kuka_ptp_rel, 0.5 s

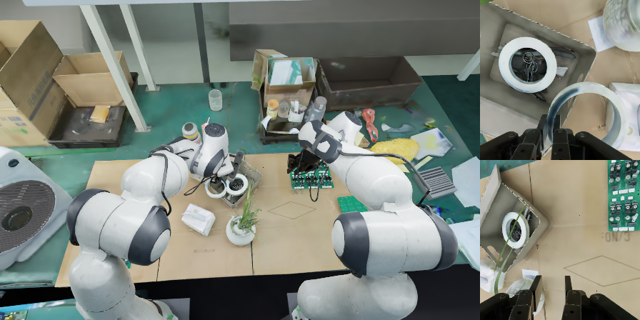R joints -7 -2 2 -131 29 123 -18, 504 -260 239, 1 39 -92, -7 -92 -39, 30. L joints -31 14 4 -121 3 137 82, 527 49 167, 4 2 -100, -94 35 -3, 11. Camera -84 -9 1210, 56 -3 -83, -5 -100 0

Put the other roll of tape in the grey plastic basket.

R: PTP_REL {A1 -0.08, A2 -0.20, A3 0.05, A4 -0.23, A5 0.18, A6 0.18, A7 -0.19}
R: GRIP(29.5)
L: PTP_REL {A1 0.30, A2 15.67, A3 -3.33, A4 18.26, A5 1.39, A6 -2.54, A7 13.14}
L: GRIP(0.0)
